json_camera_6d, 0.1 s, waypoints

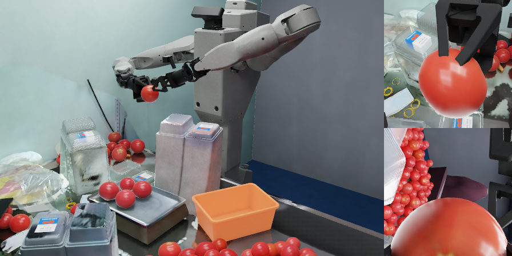R -186 -152 1678, 64 40 -66, 2 -86 -51, 65. L -135 -178 1630, -78 29 56, 49 -26 83, 89. Base. Head 0 54. Camera 913, 0 -94 -34
{"right": {"position": [-0.186, -0.152, 1.678], "rotation": [0.769, -0.313, 0.557, 0.017, -0.861, -0.507], "gripper": 0.065}, "left": {"position": [-0.135, -0.178, 1.630], "rotation": [-0.388, -0.920, -0.061, 0.493, -0.263, 0.829], "gripper": 0.089}, "base": [0.000, 0.000, 0.000], "head": [0.000, 0.946]}

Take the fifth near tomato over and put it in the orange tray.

{"right": {"position": [-0.186, -0.152, 1.678], "rotation": [0.769, -0.313, 0.557, 0.017, -0.861, -0.508], "gripper": 0.054}, "left": {"position": [-0.145, -0.173, 1.640], "rotation": [-0.401, -0.914, -0.057, 0.504, -0.272, 0.820], "gripper": 0.089}, "base": [0.000, 0.000, 0.000], "head": [0.000, 0.946]}
